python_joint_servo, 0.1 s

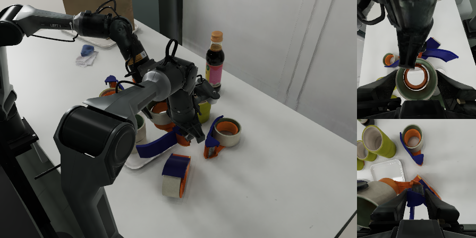R joints 22 92 -72 4 62 31, 322 -161 165, 20 11 -97, -18 -97 -15, 40. L joints -40 108 -96 -24 57 64, 318 -72 196, 13 -52 -84, -97 9 -21, 86. Camera -74 -582 749, 48 54 -69, 75 -66 0
right.servo_j([0.386, 1.614, -1.257, 0.064, 1.077, 0.541])
right.gripper.move(0.040)
left.servo_j([-0.706, 1.887, -1.681, -0.422, 0.988, 1.116])
left.gripper.move(0.086)

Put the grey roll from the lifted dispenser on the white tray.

right.servo_j([0.386, 1.614, -1.256, 0.064, 1.077, 0.541])
right.gripper.move(0.000)
left.servo_j([-0.708, 1.874, -1.693, -0.415, 0.998, 1.107])
left.gripper.move(0.045)
